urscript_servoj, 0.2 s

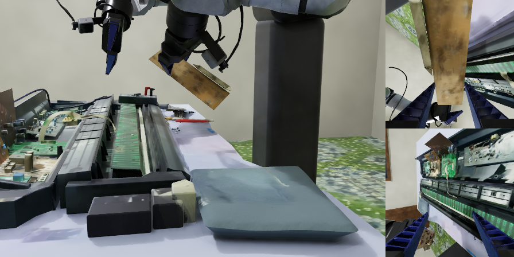R joints -30 -41 18 -78 -92 69 -89, 410 -132 200, 21 74 -63, 10 -66 -74, 89. L joints 1 24 -12 -116 68 79 -65, 234 27 194, 0 -76 -65, 71 46 -53, 62. Camera 354 1136 259, -14 -97 -20, -99 14 0
servoj([-0.5214, -0.7166, 0.3087, -1.3645, -1.6040, 1.1979, -1.5461]) # right
rq_move(35) # right
servoj([0.0179, 0.4137, -0.2128, -2.0245, 1.1904, 1.3734, -1.1271]) # left
rq_move(103) # left

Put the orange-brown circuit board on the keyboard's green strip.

servoj([-0.4976, -0.6774, 0.2565, -1.3097, -1.7598, 1.2844, -1.6283]) # right
servoj([-0.0058, 0.3781, -0.1103, -1.9051, 1.3889, 1.3957, -1.1864]) # left
rq_move(205) # left
